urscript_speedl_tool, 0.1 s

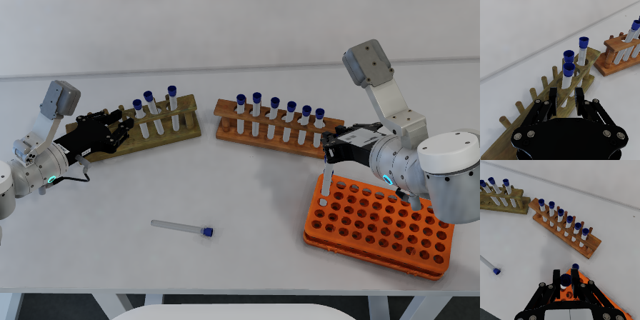R 118 644 476, -33 64 69, 90 -1 44, 14. L -229 767 607, 60 30 74, 78 0 -63, 23. Camera 878, -2 83 56, 100 3 0

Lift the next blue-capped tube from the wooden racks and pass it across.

speedl(in_tool([-0.118, 0.004, 0.100, -0.05, 0.03, -0.02]), a=5) # right
rq_move(255) # right
speedl(in_tool([-0.002, 0.003, 0.079, 0.00, 0.00, 0.00]), a=5) # left
rq_move(176) # left
